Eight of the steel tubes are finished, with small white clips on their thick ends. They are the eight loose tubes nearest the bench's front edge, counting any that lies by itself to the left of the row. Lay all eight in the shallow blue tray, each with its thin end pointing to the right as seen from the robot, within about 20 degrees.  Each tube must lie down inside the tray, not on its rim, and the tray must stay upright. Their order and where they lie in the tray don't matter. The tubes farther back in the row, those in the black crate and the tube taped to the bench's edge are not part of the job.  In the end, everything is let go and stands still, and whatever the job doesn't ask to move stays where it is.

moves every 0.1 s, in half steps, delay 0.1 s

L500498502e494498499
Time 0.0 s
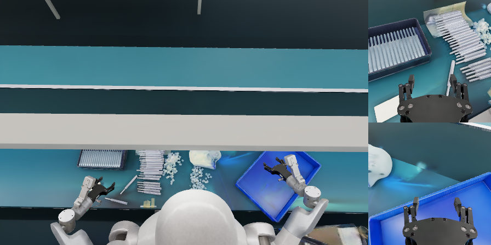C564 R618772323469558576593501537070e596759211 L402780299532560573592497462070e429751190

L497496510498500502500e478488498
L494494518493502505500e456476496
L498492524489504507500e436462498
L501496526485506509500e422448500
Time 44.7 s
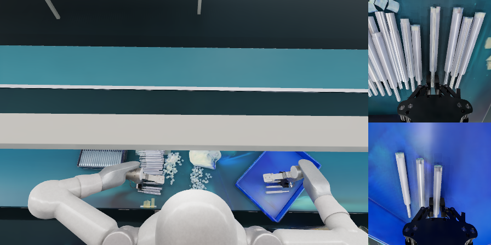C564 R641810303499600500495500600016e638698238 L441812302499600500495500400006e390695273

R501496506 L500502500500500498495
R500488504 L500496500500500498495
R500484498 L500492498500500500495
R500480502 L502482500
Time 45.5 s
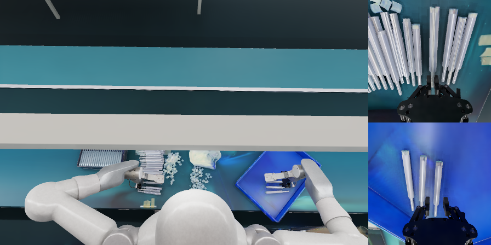C564 R641804302500600499495501600032e638699234 L442808302500600500495500400005e389692271

R498478504 L500484502
R498474502 L500480500
R498478504 L500482502
R498486504 L500492500
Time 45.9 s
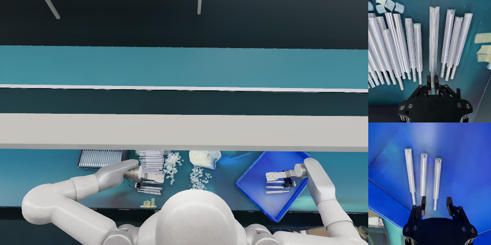C564 R641799302500600499495501600041e638700231 L442804302500600500495500400005e388691269

R498492504
R498492504
R498492502
R498492502
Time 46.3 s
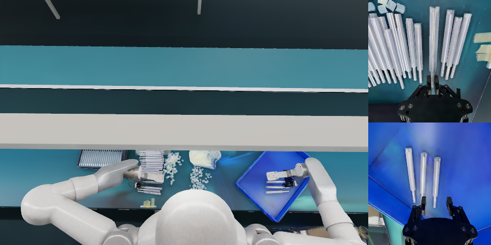C564 R641798303500600500495500600041e638700230 L442804302500600500495500400005e388691269

R498492504
R498492504
R498492502
R498494502
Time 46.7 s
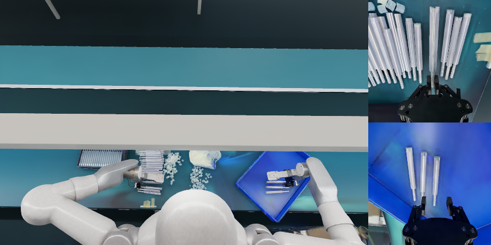C564 R641796303500600500495500600041e638700229 L442804302500600500495500400005e388691269

R496496504 Le496508496
R496498504 Le496508496
hold
hold
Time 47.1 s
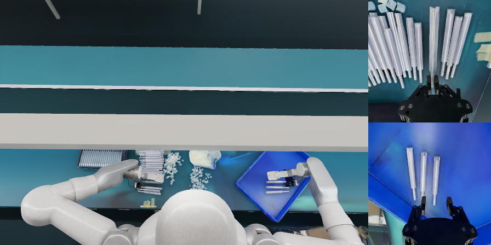C564 R641795303500600500495500600041e638701229 L442804302500600500495500400005e387691268

hold
hold
hold
hold
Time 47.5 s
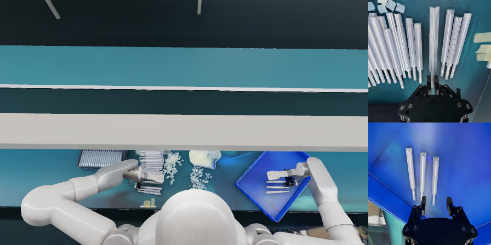C564 R641795303500600500495500600041e638701229 L442804302500600500495500400005e387691268

R493496513504494498500e499498506
R468484555515476493500e502490520
R423466607527450491500e502478544
R363448639537426494500e500472564
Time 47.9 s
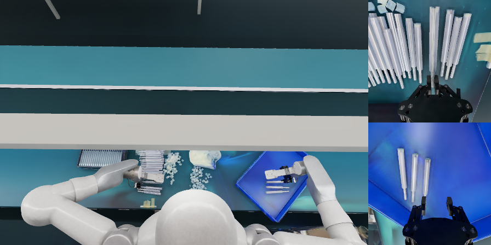C564 R636792311502600508483492598041e638699232 L442804302500600500495500400005e387692268

R297438642542408498500e496466580
R235428620546396505500e489464591
R182422568543386512500e480466597
R297458518523430508500e486482561
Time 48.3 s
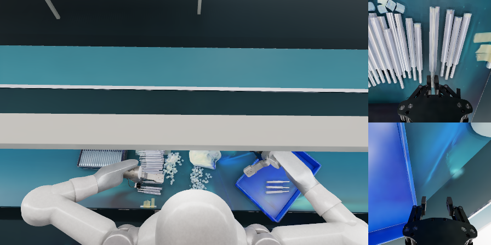C564 R592779338486592537428465560041e637693247 L442804302500600500495500400005e387692268

R294464469517430512500e482484558
R232448425522406522500e472484576
R306462428512434517500e478488554
R345472404507442515500e477492548
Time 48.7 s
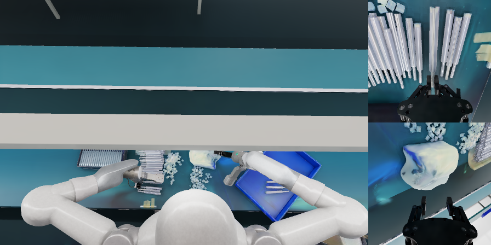C564 R545769331455583534414450507041e633689260 L442804302500600500495500400005e387692268

R324462370508428519500e472492556
R338462349504428519500e470494555
R412478401501456512500e481498532
R466492458500482504500e493500513
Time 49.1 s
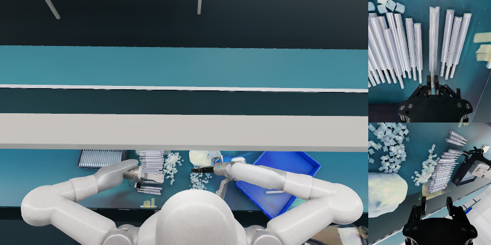C564 R515762308435575514426441468041e628688269 L442804302500600500495500400005e387692268

R493500489
R498500496
hold
hold
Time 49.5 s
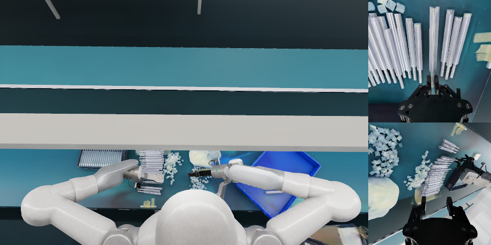C564 R513761305434574511428441465041e627688271 L442804302500600500495500400005e387692268

hold
L505498509504504498495e500500500
L519492534515514495495e502500502
L542482565527528491495e503500506
L568468585540540486495e505498509
L595450594548552483495e507498513
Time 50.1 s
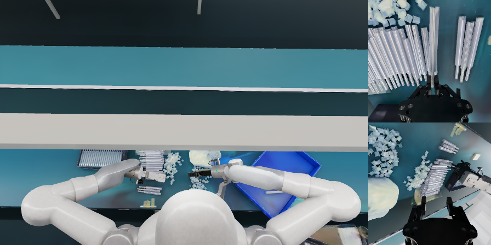C564 R513761305434574511428441465041e627688271 L445802309504599511485511402005e387692268

L620430590552560481495e507500513
L639414576554566479495e509500515
L652402549555572477495e509498515
L655396520552574479495e509498513
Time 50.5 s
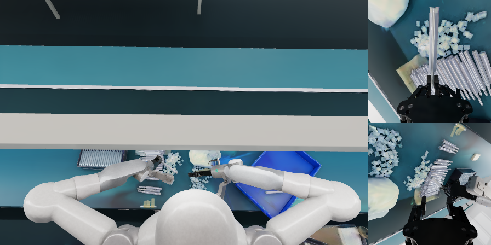C564 R513761305434574510428441465041e627688271 L473785329533584543448554434005e389691271

L646396491548572481495e509500513
L632406465542568482495e507500513
L609420451536560485495e507500511
L586438446529550491495e507500511
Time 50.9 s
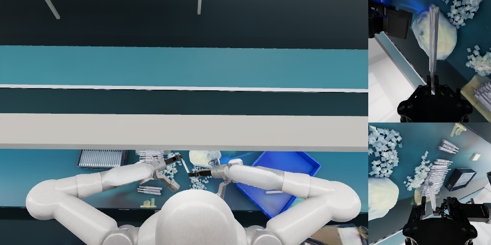C564 R513761305434574510428441465041e627688271 L502765327566562543436576488005e390691273

L559458454521538494495e505500509
L535476467513522495495e504498504
L513490487504508498495e502498502
L505498494
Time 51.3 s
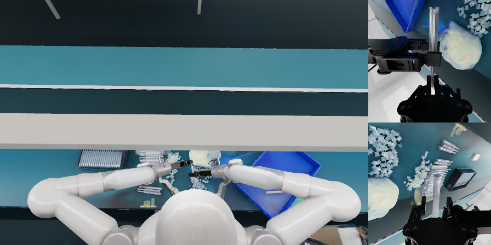C564 R513761305434574510428441465041e627688271 L512757319577554534439579513005e391691274

hold
hold
hold
R500500500500500500460
R500500500500500500460
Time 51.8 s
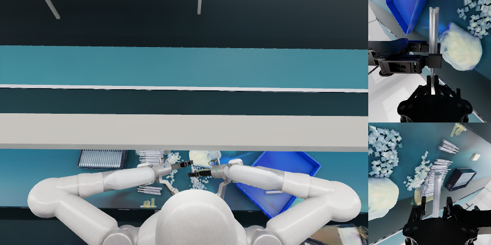C564 R513761305434574510428441465035e627688271 L512757319577554534439578513005e391691274

R500500500500500500472
R500500500500500502490
R500500500500500502490
R500500500500500500490
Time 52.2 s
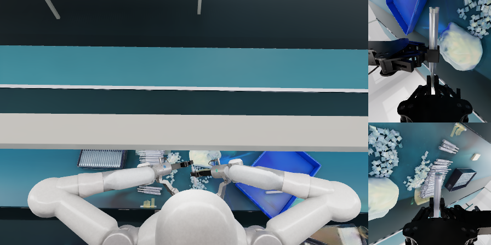C564 R513761305434574511428440465012e627688271 L512757319577554534439578513005e391691274

L500500502500500500514
L500500502500500500509
L500500500500500500507
hold
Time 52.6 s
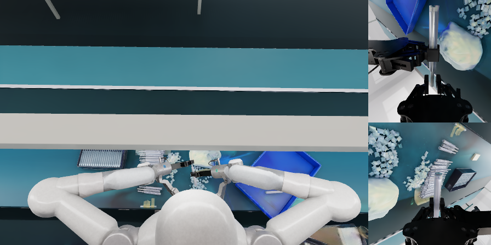C564 R513762304434574510428440465011e627688271 L512757319577554534439578513014e391691274

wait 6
R514508518498508498490e502498496
R560524562495528489490e508494485
R627546617490558481490e517488468
R698560649487582473490e523486450
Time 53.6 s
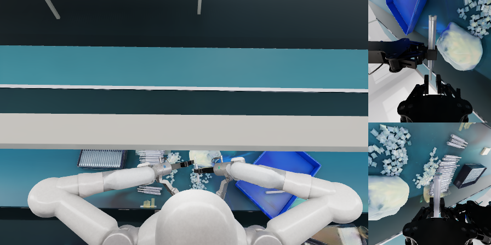C564 R521765312440578517421443477011e628687268 L512757319577554534439578513014e391691274

R765566643481598468490e526488438
R815566608475610469490e527492430
R698536552485568484490e517498455
R702534512481570488490e517504453
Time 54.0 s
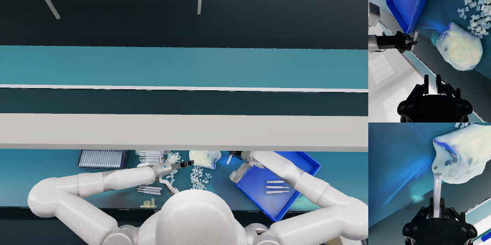C564 R571779336475591532417462540011e633685257 L512757319577554534439578513014e391691274

R762552470467598487490e518510442
R790560431461610488490e519518432
R725552398462596498490e516524441
R664546392466582503490e511526453
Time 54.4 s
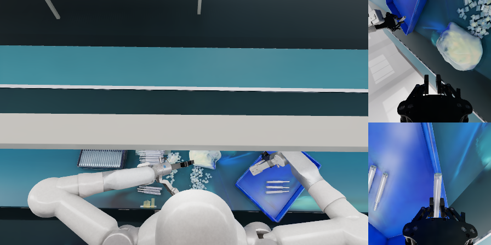C564 R620789326499599517459485590011e636687247 L512757319577554534439578513014e391691274

R606536408474560503490e507524467
R556522441485536505490e504516478
R521508476496516504490e501506490
R506500497
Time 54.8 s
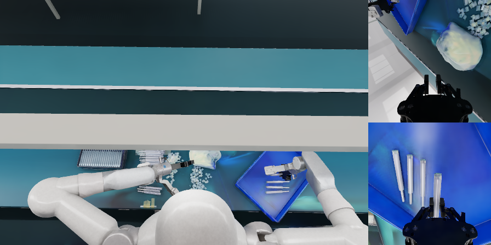C564 R639796310500600500494500600012e638691240 L512757319577554534439578513014e391691274

hold
hold
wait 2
L487508509496494502500e498500496
L455532532487476507500e493502489
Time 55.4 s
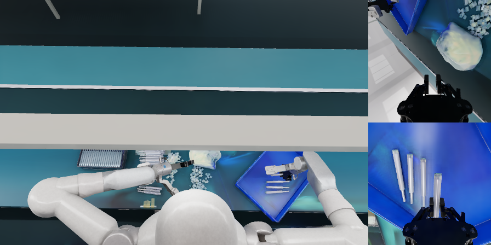C564 R640796310500600500495500600012e638691240 L512757319577554534439578512014e391691274

L404564557477452514500e486502477
L357594558466434519500e479502466
L315618538455420524500e476504459
L289632497445412529500e475506453
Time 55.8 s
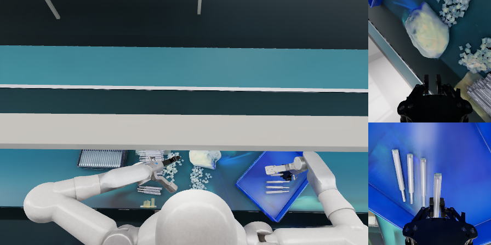C564 R640796310499600500495500600012e638691240 L490773328554570546434570472014e388692269

L282634450437410528500e477508451
L299620403433414525500e479508452
L330596372435422524500e481510454
L375568365442434518500e486510460
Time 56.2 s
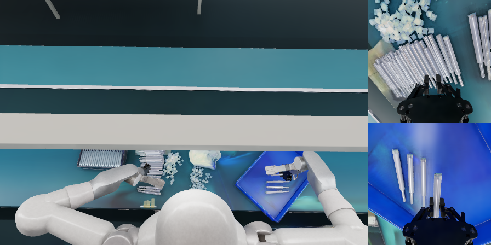C564 R640796310499600500495500600012e638691240 L448799314512596526462529412014e384693260

L417544383455450512500e489508469
L455522429473470507500e494504481
L483508474490488503500e497502492
L494502495
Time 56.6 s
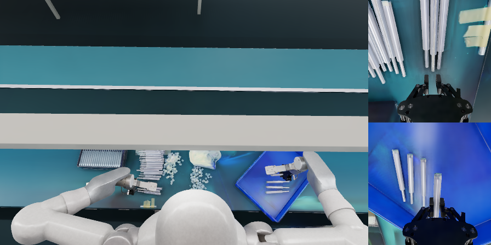C564 R640796310499600500495500600012e638691240 L433807294500600501489501401014e382694255

hold
hold
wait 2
R500512500 L500506500
R500524500 L500512500
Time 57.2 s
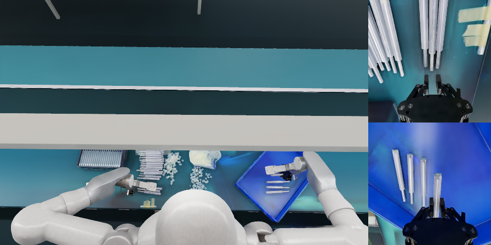C564 R640796310499600501495499600012e638690241 L432807293500600500491500400014e382695255

R500530496 L500516500
R500530496 L500514500
R500530496 L500512500
R500530496 L500510500
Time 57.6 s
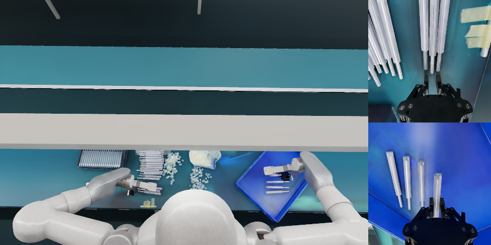C564 R640801310499600501496499600012e637688246 L432810293500600500491500400014e382695257

R498530496 L502510500e506492519
R498528496 L504512500e508490523
R500524496 L506506503
R500518496 L510504501
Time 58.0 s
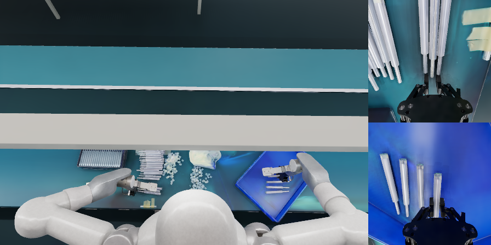C564 R640807310500600501496499600012e636688250 L433812293500600500491500400014e383694259

R500512498 L512502497
R498508500 L514500497
R498504500500498500514 L510502499
R498502500500498500510 L504504500
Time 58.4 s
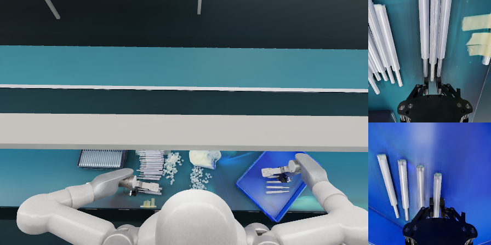C564 R640809310500600500496500600012e635688252 L435812293500600500491500400014e384694262

R498500500500498500508e503510492 L500504498500502500486
Re503512490 L500502500500502500486
R498494498 L500502500500500500493
R498486496 L500502500500500500495
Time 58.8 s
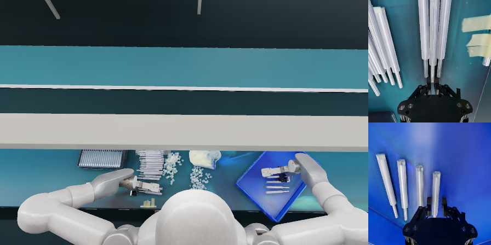C564 R640809310500600500495500600021e636689251 L435812293500600500490500400006e384694262

R500478500 L500496500500500500495e503490506
R500478502 L500490500500500500495e502490502
R500474504500500500521 L500482500
R500470502500500500521 L502478502
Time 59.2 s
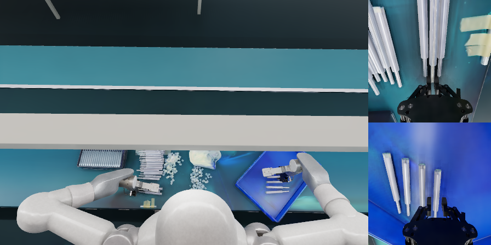C564 R640806310500600500495500600021e636689248 L435812293500600500490500400006e385693263

R500476502502500500514 L500482504
R500478502 L500482504
R500472502 L500480502
R500478504 L502482502
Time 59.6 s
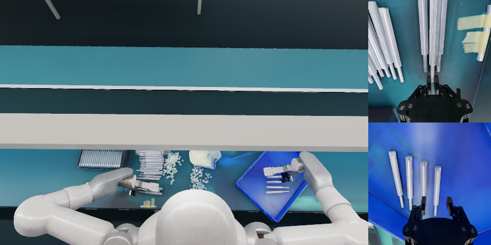C564 R640801309500600500494500600041e637690244 L435808293500600500490500401006e384692260

R499476506 L500482504
R500472500 L500478502
R500478504 L500482502
R499490506 L502492504e495510487
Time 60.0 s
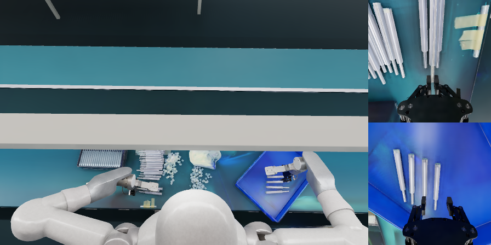C564 R640796310500600500494500600041e638692240 L435804293500600500490500401006e383691258

R500496502 Le497510492
hold
hold
hold
